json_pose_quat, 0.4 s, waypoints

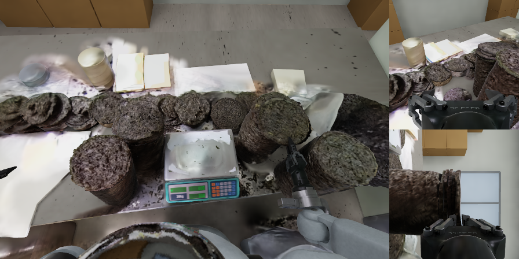R 418 -376 373, 100 7 2, -2 0 100, 12. L 303 587 446, 71 -39 -58, -48 -87 0, 102. Camera 69 -27 1097, 47 1 -88, 1 -100 0
{"right": {"position": [0.418, -0.376, 0.373], "rotation": [0.485, 0.477, 0.513, 0.523], "gripper": 0.012}, "left": {"position": [0.303, 0.587, 0.446], "rotation": [0.114, 0.860, -0.222, 0.444], "gripper": 0.102}}

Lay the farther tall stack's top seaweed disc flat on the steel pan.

{"right": {"position": [0.416, -0.375, 0.377], "rotation": [0.487, 0.475, 0.512, 0.524], "gripper": 0.008}}
